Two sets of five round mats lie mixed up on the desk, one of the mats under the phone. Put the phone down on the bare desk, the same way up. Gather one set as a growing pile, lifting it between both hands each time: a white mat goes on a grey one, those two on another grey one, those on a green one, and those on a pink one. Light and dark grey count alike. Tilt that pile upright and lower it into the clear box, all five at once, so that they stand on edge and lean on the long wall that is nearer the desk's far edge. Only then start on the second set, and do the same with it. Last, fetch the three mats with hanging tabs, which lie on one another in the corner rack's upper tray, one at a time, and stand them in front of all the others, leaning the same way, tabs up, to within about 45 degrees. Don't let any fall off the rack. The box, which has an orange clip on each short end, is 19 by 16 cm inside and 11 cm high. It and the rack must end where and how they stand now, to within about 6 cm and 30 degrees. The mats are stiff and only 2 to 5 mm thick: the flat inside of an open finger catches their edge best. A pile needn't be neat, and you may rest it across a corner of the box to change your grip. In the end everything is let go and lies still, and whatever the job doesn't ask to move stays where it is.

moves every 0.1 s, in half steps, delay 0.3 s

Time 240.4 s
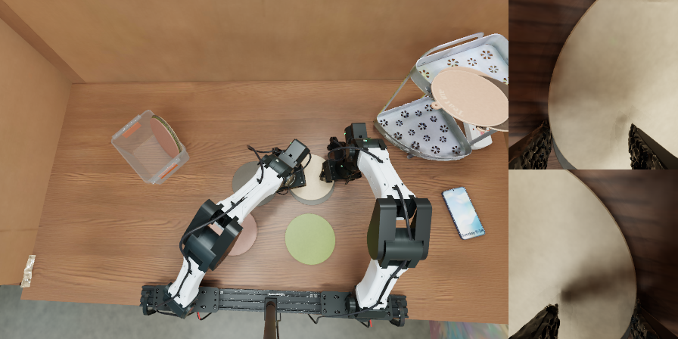C573 R546732306472596498595528512046 L519731302529595505594470516049

R430468496500490530500 L568440493503512474500
R430456500502490530500 L570422492505512472500
R432444501504490530500 L570408492507512472500
R434434507508492530500 L568392493509512472500
R426428510508492530500 L562386493509512472500
R420420510510494530500 L558382497511514471500
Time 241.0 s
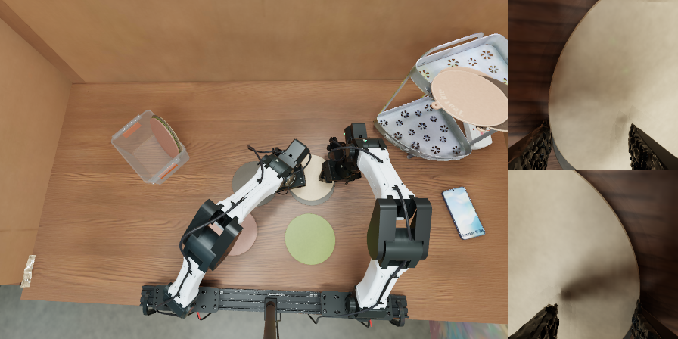C573 R546731305472596496595529512046 L519731301529596504594470516049

R406414511511494527500 L544382500510514469500
R392408506510496530500 L532384502512516469500
R372412507510496530500 L510398501512516469500
R354424502508496532500 L494416494510518469500
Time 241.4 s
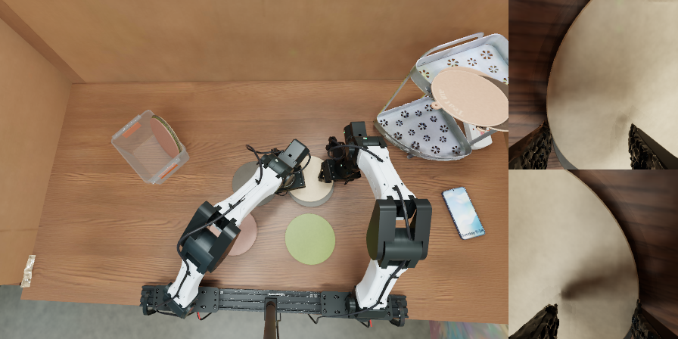C573 R544728305471595494595530512046 L516727299528596502595472516049

R374434498506496532500 L511432489507518472500
R370440497504498532500 L510438491509518472500
R362444499504498532500 L503438490508518470500
R366444499506496532500 L507436488508518470500
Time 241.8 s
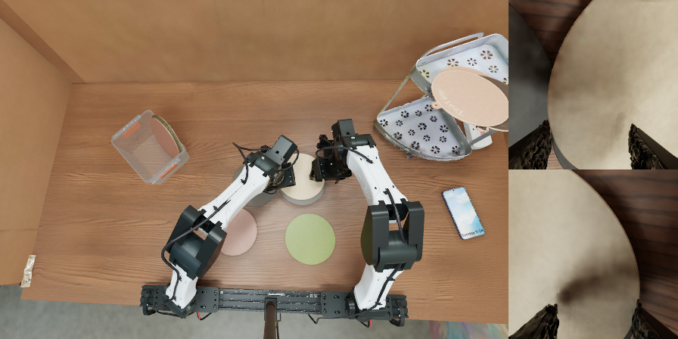C573 R534726305471596494595529511046 L507724301529596504594471515049

R358446499504496532500 L502438492508518470500
R356450495502496530500 L500440492508520470500
R360452495502494530500 L503442490509520472500
R353458492500494530500 L498444492509518472500
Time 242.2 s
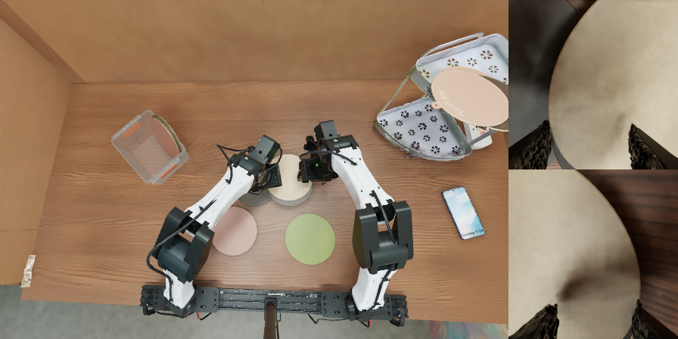C573 R524725304471596495595529511046 L496724300529596504594470515049

R349464488498494530500 L493444490508518470500
R355466485498492530500 L498444492508518470500
R353462484498492530500 L496444496508516470500
R353460484498490530500 L498444496510516469500
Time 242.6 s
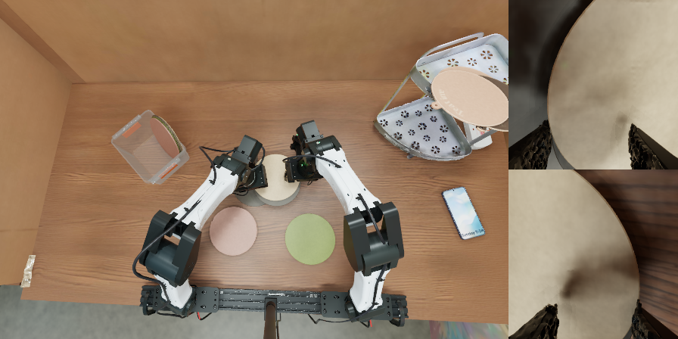C573 R512724304471596496595529512046 L484725299529596504595471515049

R367468481497488528500 L508456498508514470500
R383476478495488528500 L522466497506514470500
R409486477495488526500 L546476498504514470500
R421492476495488526500 L558482499505514472500
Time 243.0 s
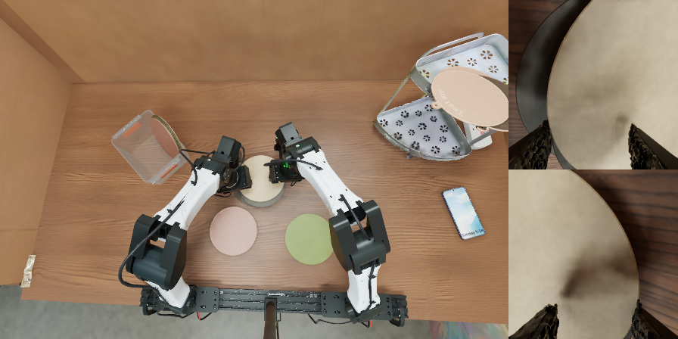C573 R501725304470595496595530513046 L473725299528596504594471516049

R445500479495492520500 L548490500503512478500
R465508478495492512500 L536500496501510484500
R463504474493492512500 L536498494499510484500
R479500481494494508500 L522500493499508490500
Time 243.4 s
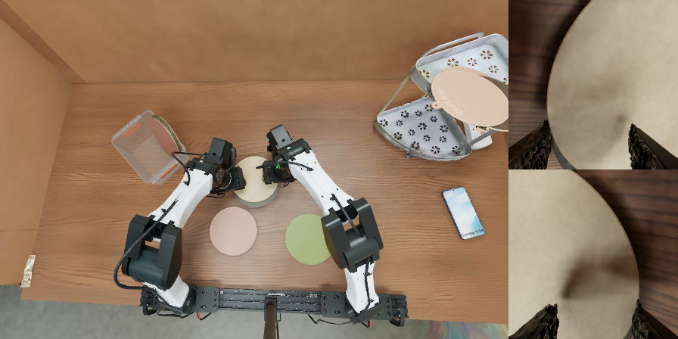C573 R499727305471596497595529514046 L472727299529596505594470516049

R489496489498496504500 L508498496500506496500
R500496494500496502500 L500500496500504500500
R506496498502498500500 L492502496500502504500
R512496501502498498500 L488502495
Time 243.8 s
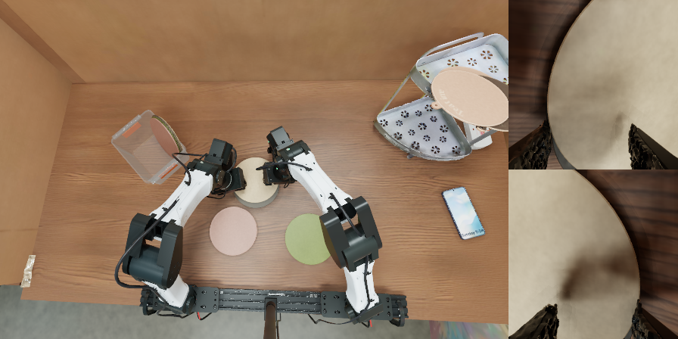C573 R500729303471596495595529513046 L472728299530595504594470515049

R511482511502498502505 L486494505502502502500
R507468522504498506505 L485482517504500496500
R505468522504498508500 L487480519
R501470524506500508500 L495482516
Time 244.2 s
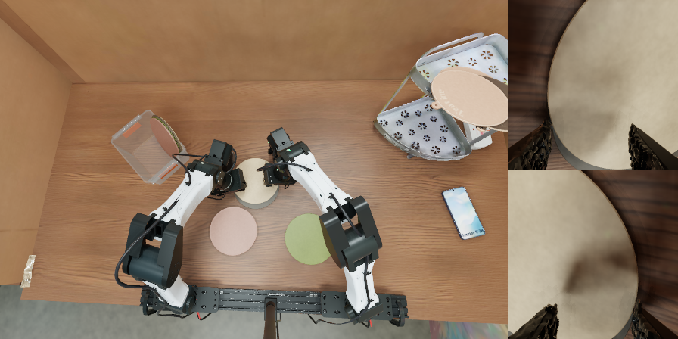C573 R500730303472596495595529513048 L471729298530595504594470515049

R497476516504498508500 L507482514504504496500
R495476512502498506500 L509482512504504496500
R495476512504498506500 L509482512504504496500
R493478512504498508500 L509480514504504496500
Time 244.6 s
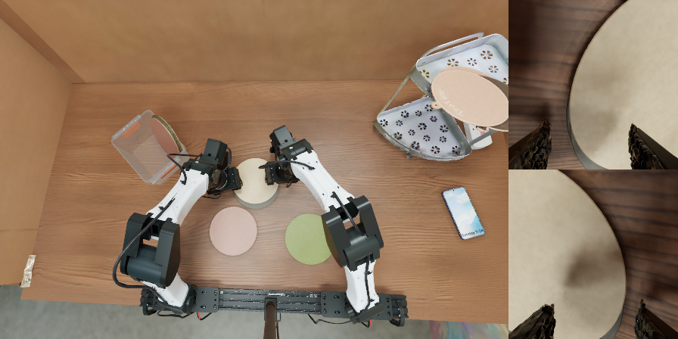C573 R501729304472596495595529513050 L468729299529595505594470517049

R496484508502498506500 L509482516506504496500
R496484508 L507484514506502498500
R496488504 L502492506
R498494500 L502494504
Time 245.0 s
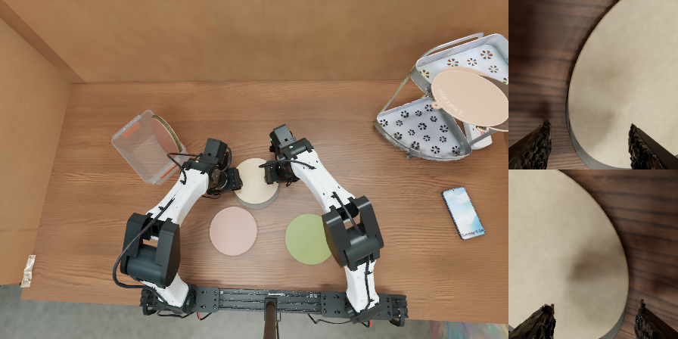C573 R501728305470595495594530514050 L469728300530595504594469516049

R500496498 L502494504
R500496498 L502496502
L502496502
hold
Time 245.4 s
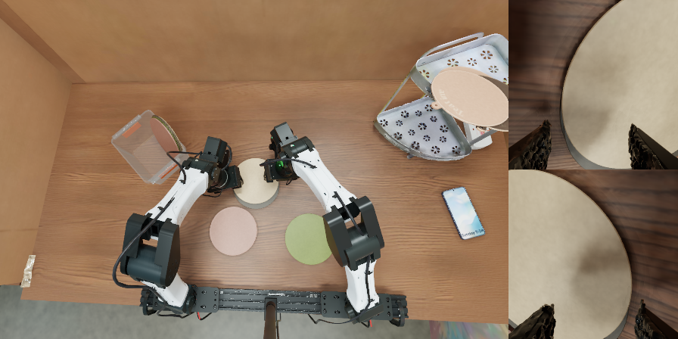C573 R500727306469595496594532515050 L469727300531595505594469515049

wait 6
R502504498 L498504498
R502510498 L498508498
R504516496 L498514494498500500500
R504522494498500498500 L498518492
R504524494 L497524490
R504526494 L497528488
R504524494 L495528482492500502500
